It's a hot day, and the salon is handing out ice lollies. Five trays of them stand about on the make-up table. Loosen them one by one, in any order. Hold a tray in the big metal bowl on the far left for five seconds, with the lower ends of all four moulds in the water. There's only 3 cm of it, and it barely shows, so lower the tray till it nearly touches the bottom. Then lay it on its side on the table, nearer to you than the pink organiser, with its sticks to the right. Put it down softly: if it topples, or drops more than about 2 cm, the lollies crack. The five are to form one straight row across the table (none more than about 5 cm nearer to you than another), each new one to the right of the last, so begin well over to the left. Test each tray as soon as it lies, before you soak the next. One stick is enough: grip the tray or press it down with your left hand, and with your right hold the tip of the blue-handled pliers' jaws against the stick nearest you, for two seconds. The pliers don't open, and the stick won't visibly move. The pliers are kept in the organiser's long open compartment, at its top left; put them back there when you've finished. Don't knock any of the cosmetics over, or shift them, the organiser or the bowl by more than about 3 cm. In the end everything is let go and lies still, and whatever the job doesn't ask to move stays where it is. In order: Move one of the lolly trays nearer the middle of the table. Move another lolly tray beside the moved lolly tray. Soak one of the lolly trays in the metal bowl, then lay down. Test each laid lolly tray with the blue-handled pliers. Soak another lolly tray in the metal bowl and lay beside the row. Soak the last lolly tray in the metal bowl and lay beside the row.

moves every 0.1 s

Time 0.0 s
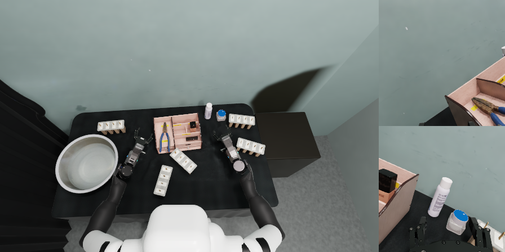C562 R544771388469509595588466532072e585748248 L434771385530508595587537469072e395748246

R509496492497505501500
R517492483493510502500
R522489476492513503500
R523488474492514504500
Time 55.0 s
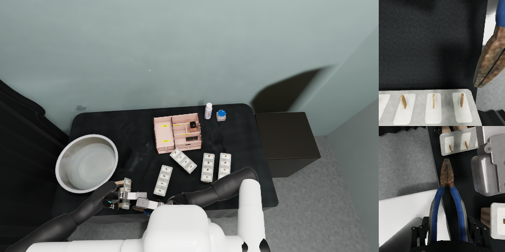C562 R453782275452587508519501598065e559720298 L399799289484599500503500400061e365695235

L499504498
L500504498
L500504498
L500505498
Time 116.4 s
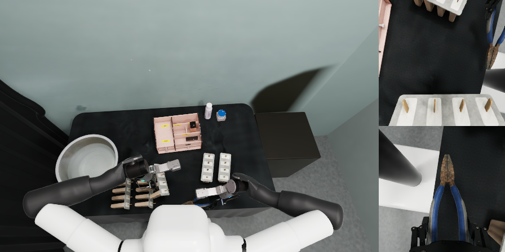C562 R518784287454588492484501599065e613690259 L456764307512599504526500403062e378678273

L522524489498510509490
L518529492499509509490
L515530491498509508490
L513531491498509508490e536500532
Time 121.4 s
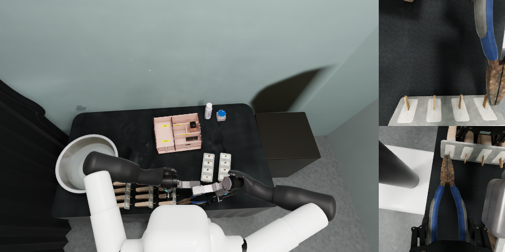C562 R514785291454588492484501599065e610690266 L468800301492600500503500400062e415679302

R496504502
R497506502
R498505501
R499504500
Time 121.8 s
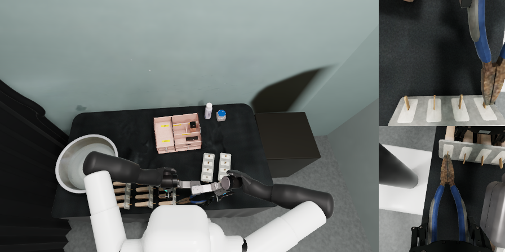C562 R513787292454588492484500599065e609691268 L468800301492600500503500400062e415679302

R499506499
R500505499
R501503499
R501502499
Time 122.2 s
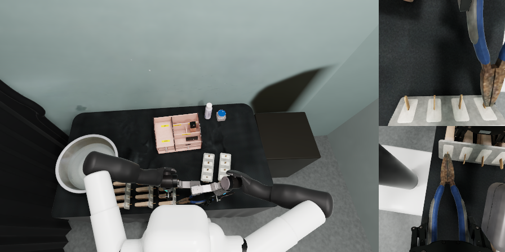C562 R513788292453588492484500599065e609691268 L468800302492600500503500400062e415679302

R501502499
R501502499
R501502499
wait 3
R500500499500500499508
R500501500
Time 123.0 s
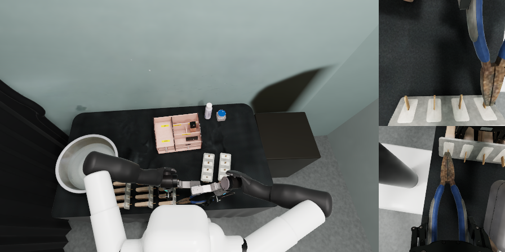C562 R513789292454589492484501599065e609691269 L468800302492600500503500400062e415679302

hold
hold
hold
hold
R500500501
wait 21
R500500500500500500490 L500501499500500500514
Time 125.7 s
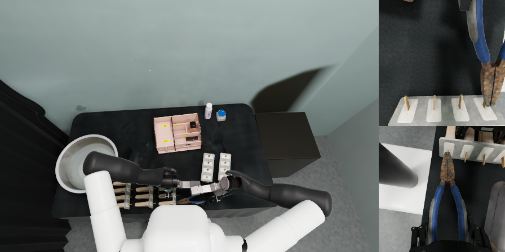C562 R513789292454589492484501599065e609691269 L468800302492600500503500400062e415679302

L500501499500500500511
L500501499500500500510
L500500500
hold
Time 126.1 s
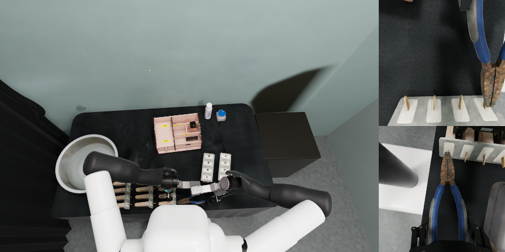C562 R513789292454589492484501599065e609691268 L468800301492600500503500400072e415678301

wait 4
R504494499 L501487500
R509487498 L502474500
R522486497 L509468507501501494500
R532490497 L514469513501502490500
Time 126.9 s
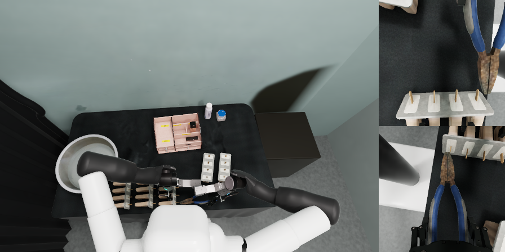C562 R519785291455589492483500599065e612690262 L470791302497600499502499400072e412673299

R524495498 L509479512501501493500
R523498499500501499490 L512489514502501490500
R530500497500500498490 L517493516501502486500
R528500497 L512495514500501489500
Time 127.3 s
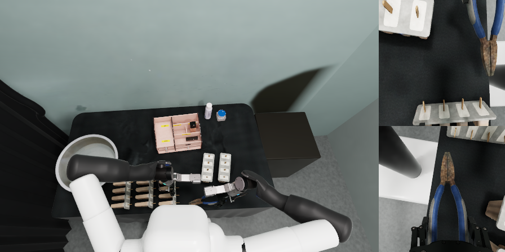C562 R530784290456590492483500599065e616690250 L477786307513599500499500400072e406670296

R528500498500501499490 L512495516500501489500
R533500498 L515494517500501486500e480513493
R529500498500502499490 L511496515500500488500e481515494
R529500498500502498490 L514496514499501488500
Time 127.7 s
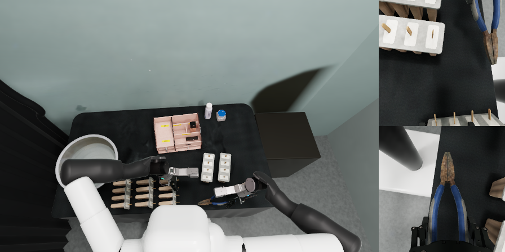C562 R542784289458590492483500599065e618691238 L483784313530595499496500400072e401674294

R532500497 L517494517500502486500
R528500500 L513495516500501488500
R514499501 L514495516499501487500
R503499501 L520493520499502483500e491522498
